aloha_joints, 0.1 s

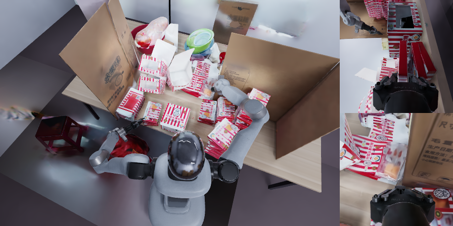R joints -140 -61 75 65 148 -31 29, 726 -289 227, 47 -5 -88, -10 -99 0, 0. L joints 58 -34 15 -55 64 -39 -56, 504 319 89, 63 -77 -7, -4 6 -100, 26. Camera -184 43 1466, 48 3 -87, 4 -100 -1
[1.005, -0.593, 0.259, -0.957, 1.122, -0.674, -0.983, 0.25, -2.445, -1.058, 1.313, 1.142, 2.586, -0.549, 0.505, 0.00]

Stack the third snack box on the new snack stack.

[0.976, -0.513, 0.332, -1.052, 1.004, -0.638, -0.843, 0.38, -2.445, -1.058, 1.313, 1.142, 2.586, -0.549, 0.505, 0.00]
